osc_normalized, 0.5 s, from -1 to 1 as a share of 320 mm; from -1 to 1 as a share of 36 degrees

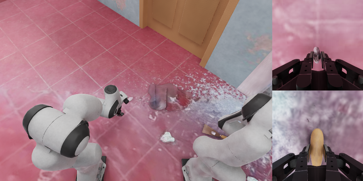R 201 -598 29, 0 0 -100, -90 44 0, 27. L 336 189 116, 2 -1 -100, -70 -72 0, 16. Camera -146 27 1191, 53 3 -85, 3 -100 -1

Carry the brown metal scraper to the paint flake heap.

[0.033, 0.035, 0.123, 0.018, 0.009, 0.005, 1.00, 0.052, -0.203, -0.001, 0.001, -0.007, -0.298, 0.99]
